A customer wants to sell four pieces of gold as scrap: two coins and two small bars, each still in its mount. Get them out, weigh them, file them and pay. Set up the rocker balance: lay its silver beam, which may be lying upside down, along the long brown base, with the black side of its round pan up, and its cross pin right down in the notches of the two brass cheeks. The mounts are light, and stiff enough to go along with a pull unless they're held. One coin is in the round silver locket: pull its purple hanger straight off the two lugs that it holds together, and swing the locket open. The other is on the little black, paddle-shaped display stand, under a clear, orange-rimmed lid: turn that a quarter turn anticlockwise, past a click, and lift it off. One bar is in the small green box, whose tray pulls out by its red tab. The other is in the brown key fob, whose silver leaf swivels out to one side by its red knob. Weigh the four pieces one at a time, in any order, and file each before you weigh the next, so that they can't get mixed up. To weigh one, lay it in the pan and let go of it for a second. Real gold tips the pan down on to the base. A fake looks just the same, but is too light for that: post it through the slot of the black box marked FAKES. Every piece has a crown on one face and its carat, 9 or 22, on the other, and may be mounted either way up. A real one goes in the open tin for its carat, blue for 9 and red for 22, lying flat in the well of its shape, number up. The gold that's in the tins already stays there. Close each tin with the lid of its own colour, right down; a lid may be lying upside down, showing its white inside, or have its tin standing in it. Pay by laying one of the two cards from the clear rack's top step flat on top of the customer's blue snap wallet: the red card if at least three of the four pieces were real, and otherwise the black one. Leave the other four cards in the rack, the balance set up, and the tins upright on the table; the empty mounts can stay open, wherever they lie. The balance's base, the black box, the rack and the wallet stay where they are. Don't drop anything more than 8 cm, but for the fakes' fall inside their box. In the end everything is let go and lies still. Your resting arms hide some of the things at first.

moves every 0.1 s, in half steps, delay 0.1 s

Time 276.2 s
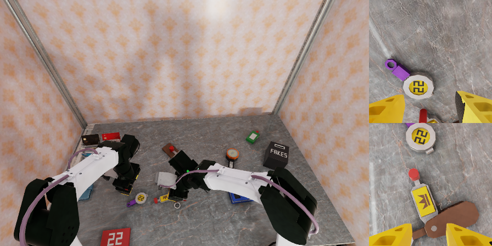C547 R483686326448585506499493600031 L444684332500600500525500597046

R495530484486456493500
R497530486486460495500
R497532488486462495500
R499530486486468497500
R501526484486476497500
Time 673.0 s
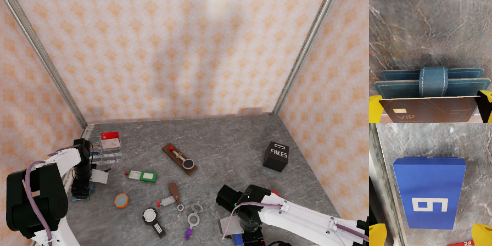C547 R556688290521598499490504599078 L390696338475597497511499401084

L500500498500498500514
L500498500500500500509
L500498500500500500506
hold
hold
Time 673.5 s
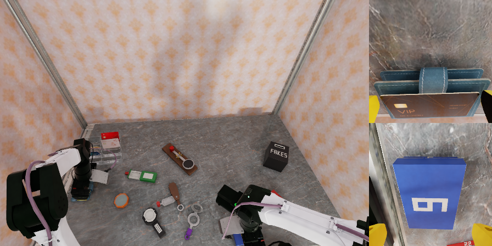C547 R556688290521598499490504599078 L390696338475597497512500401092

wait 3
L500478500
L500458500
L500436500
L500414502
L500408500
L502408494
L502418490
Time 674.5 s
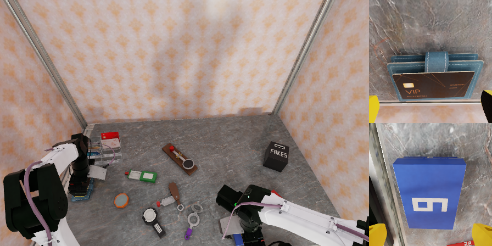C547 R556688290521598499490504599078 L390688339476597496512499401092

L503428488
L502444490
L502454492
L502460494
L500462496
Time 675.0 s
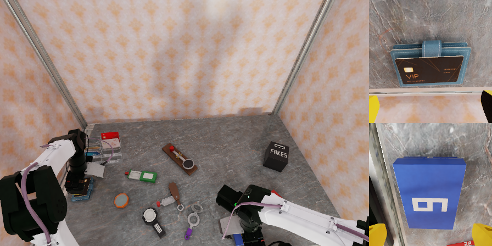C547 R556688290521598499490504599078 L390684338476597494512497401092

L500462500
L500466500
L500478500
L500494498
hold
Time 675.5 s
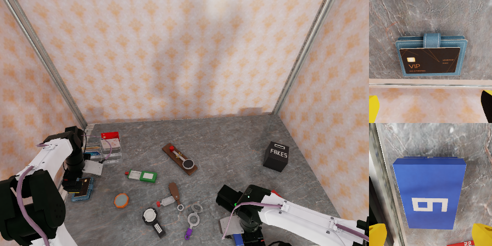C547 R556688290521598499490504599078 L390678338475597497512500401092

L500504500
L500504502
L500504502
L500504502
L500504502
L500504502
L500504502
hold
L500504502
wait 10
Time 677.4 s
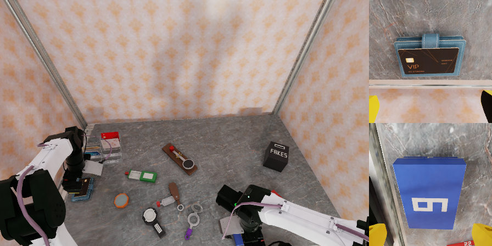C547 R556688290521598499490504599078 L390679338475597496512499401092

done
